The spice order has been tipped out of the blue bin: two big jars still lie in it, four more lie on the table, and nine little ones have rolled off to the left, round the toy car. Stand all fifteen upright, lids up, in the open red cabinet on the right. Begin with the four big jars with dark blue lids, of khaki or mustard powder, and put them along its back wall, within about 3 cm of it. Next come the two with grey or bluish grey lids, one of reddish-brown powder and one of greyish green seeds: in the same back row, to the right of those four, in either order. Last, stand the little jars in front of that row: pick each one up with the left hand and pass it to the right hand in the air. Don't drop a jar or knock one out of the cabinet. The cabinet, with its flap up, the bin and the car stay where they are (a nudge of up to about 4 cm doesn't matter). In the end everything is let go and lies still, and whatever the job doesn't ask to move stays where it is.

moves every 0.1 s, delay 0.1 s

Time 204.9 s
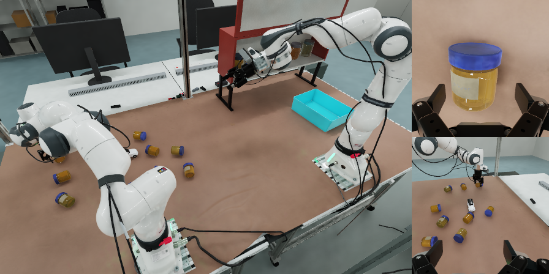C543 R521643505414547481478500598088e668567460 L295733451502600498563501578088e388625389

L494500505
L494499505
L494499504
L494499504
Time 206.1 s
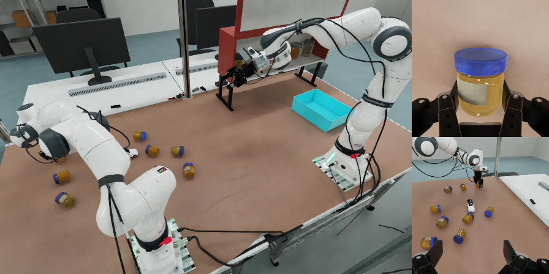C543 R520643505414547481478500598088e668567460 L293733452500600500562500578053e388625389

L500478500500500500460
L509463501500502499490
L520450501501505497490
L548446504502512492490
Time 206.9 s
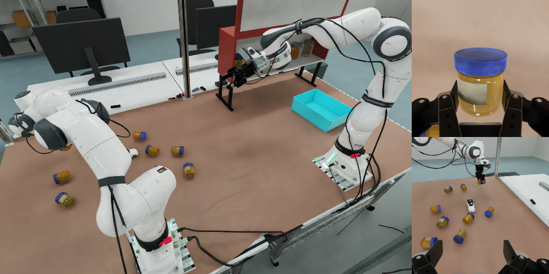C543 R520643505414547481478500598088e668567460 L311714462511599509577486562053e394608386

L612463496508524486490
L610464494510524486490
L608465494511523487490
L606466493513522487490
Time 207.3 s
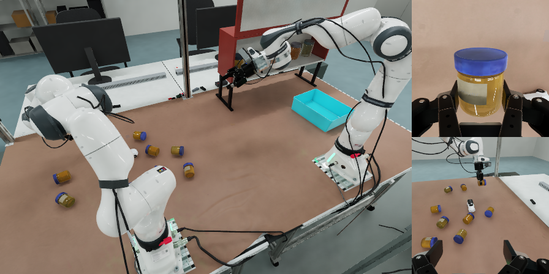C543 R520643505414547481478500598088e668567460 L341704467527595516587469538053e403593380

L605467493514522488490
L605468493516521489490
L604469493517520489490
L603471493518519490490
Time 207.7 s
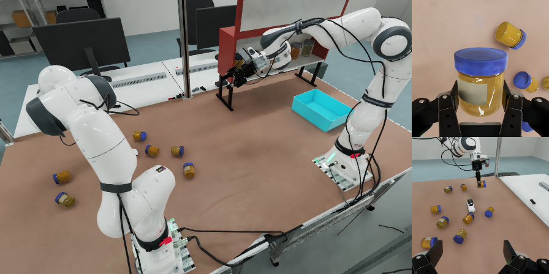C543 R520643505414547481478500598088e668567460 L370695472543586525588453510053e411583374

L601472493519518491490
L600473493520517491490
L599474494521516492490
L598475495522516492490
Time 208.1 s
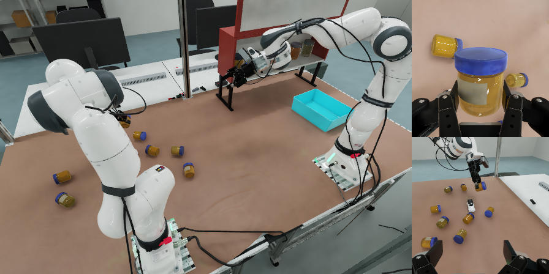C543 R520643505414547481478500598088e668567460 L395688477557575534582445485053e418577370

L597477495522515493490
L596478497523515493490
L596479498524515493490
L596480501526515493490
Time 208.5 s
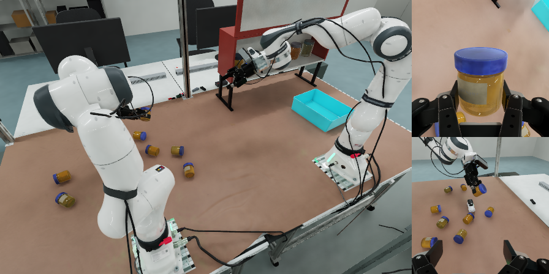C543 R520643505414547481478500598088e668567460 L427679483571556543571447453053e426573367

L596481504527514494490
L596483506528513494490
L595484508528513494490
L594485510529512494490
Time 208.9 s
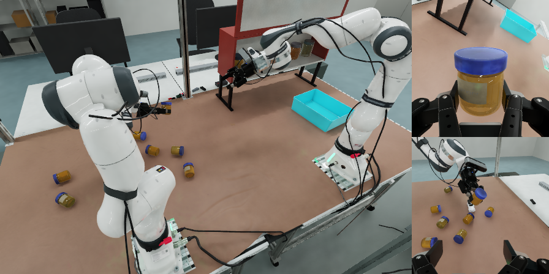C543 R520643505414547481478501598088e668567460 L456672489580536548559462429053e430572369

L593487514530511493490
L591489517529509492490
L590490520529508492490
L583489523525506493490
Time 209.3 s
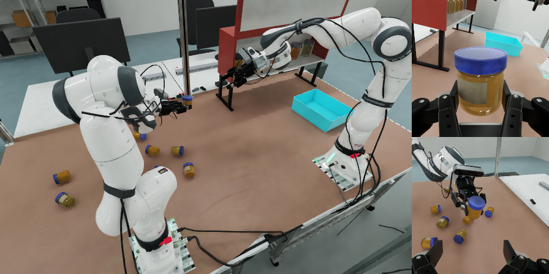C543 R520643505414547481478501598088e668567460 L481667494586518548551482416053e431574374

L576488525521505493490
L560488523514503495490
L547490520508502497490
L528496513503501499490
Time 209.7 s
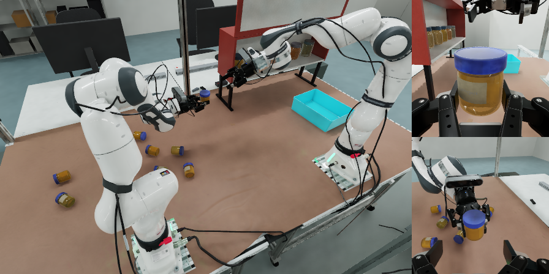C543 R520643505414547481478501598088e668567460 L504662502589500546546499411053e431580383

L516500506
L508503500
L505505497
L505506496
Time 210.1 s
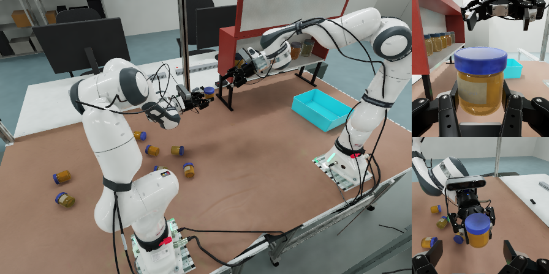C543 R520643505414547481478501598088e668567460 L507661504589499546546501411053e431582386

L505506496
L505506496
L505505496
L503504496
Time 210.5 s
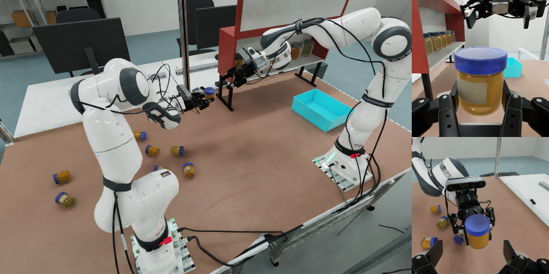C543 R520643505414547481478501598088e668567460 L508662504589500546546501411053e431582386

L501502497
L499501497
L499501498
L498500498
